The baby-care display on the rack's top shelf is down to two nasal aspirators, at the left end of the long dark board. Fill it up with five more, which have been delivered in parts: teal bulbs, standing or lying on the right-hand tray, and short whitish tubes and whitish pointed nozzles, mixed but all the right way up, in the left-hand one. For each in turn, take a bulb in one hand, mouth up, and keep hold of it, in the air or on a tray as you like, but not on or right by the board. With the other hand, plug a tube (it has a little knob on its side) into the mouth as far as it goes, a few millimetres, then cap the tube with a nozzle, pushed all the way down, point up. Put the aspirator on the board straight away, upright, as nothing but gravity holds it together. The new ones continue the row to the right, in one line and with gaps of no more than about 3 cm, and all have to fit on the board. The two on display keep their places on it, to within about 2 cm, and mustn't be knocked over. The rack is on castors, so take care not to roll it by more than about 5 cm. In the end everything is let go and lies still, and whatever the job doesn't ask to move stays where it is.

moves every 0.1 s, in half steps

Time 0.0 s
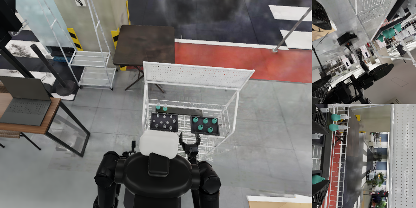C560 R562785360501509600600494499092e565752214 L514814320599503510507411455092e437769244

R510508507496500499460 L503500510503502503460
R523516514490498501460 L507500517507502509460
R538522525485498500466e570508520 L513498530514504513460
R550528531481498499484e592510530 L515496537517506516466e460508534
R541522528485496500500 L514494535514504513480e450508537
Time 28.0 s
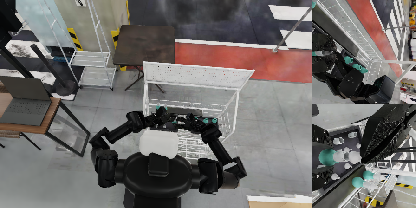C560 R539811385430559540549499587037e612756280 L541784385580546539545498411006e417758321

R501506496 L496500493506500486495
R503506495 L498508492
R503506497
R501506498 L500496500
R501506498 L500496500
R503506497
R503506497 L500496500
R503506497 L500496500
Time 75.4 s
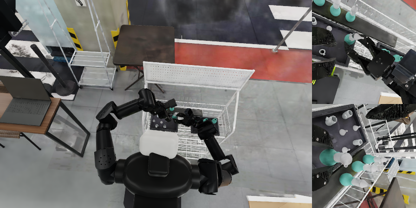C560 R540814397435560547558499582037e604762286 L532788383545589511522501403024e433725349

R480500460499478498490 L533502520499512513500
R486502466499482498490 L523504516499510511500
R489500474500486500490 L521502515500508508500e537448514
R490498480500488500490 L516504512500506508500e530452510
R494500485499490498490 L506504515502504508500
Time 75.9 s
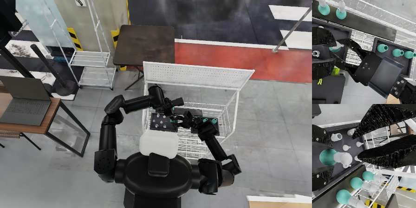C560 R536814389429560536545500589037e607760285 L539789385539592505514500401024e445714353

R497500488499494498490 L508502512502504506500
R497500488500494500490 L507502509
R494500485500492500490 L509500510501502504500
R496502485500492500490 L508500508499504504500e521472502
R498500492 L507500509e515472502
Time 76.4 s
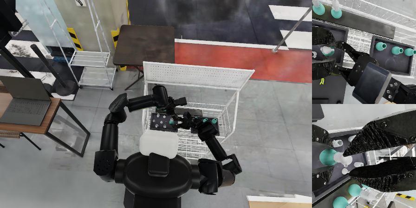C560 R534814386427560532540500592037e608759285 L542789386537593503510499401024e450710354

R501502498 L494500510
L493502506
L497500505
L497500505
L495500505
L495500505
L497500505
L497500505
L497500505
L497500505
L497500505
L497500505
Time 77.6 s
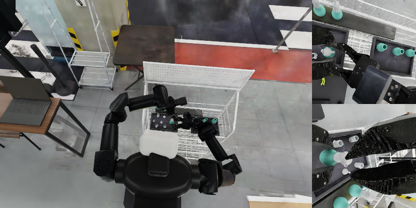C560 R534814386427560532539499592037e608759285 L542789386536593503510500401024e450708354

hold
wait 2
L502510501
L504522501
L503528497
L503526495
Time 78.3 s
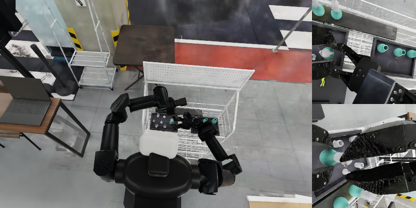C560 R534814386427560532539499592037e608759285 L542793387536593504510500401024e451710354

L501514498
L501506498
L500502500500500500476
L501502498500500500476
L501502498500500500485
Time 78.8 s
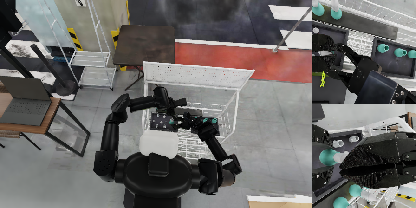C560 R534814386427560532539499592037e608759285 L542794387536593504511501401005e451710353

L501502498500500500495
L501504496500500500495
L501504496498500501495
L501496496
L504490499
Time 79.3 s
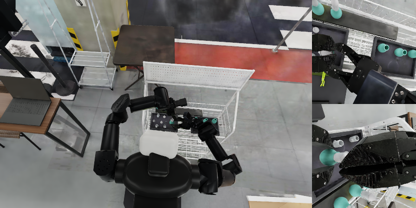C560 R534814386427561532539499592037e608759285 L543793387536593504511500401005e450711353

L504484499504498491495
L503480497505494482495
L494488493505492474495
L495494491507492467495
L489500491507490467495
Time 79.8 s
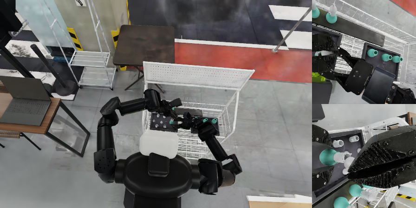C560 R534814386427561532539499592037e608759285 L543789388552585513517505401005e437717352

L490500486505490467495
L492500486505490467495
L489500491508490469495
L489502489508490469495
L489502489508490469495
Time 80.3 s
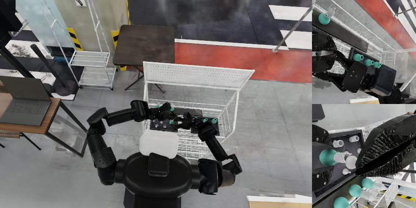C560 R534814386427561532539499592037e608759285 L541787388573564525528507404005e416731342

L487504489506490469495
L487504489506490469495
L487506491506488469495
L487506489506490469495
L487508489506490469495
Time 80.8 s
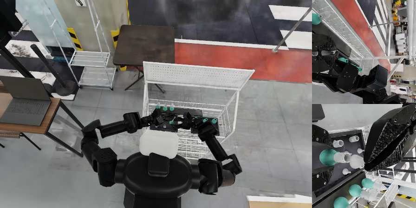C560 R534814386427561532539499592037e608759285 L539784387586533538539504408005e405742328

L485512492506488469495e490554443
L487518491504490476495e500550448
L490522494503492481495
L495510497501496487495
L497512497
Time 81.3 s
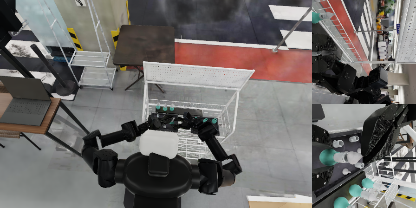C560 R534814386427561532539499592037e608759285 L537787386588516545545500411005e405752318

hold
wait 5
L494506500
L487512499499500496495
L488516501
L492520502
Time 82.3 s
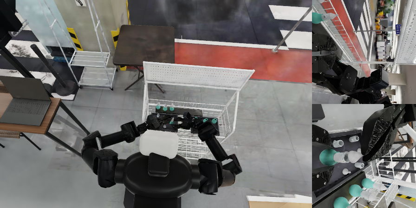C560 R534814386427561532539499592037e608759285 L535788386588515545545499411005e405753317

L500510500
L504506499
L506504500
L506506500
L506506498499502504495
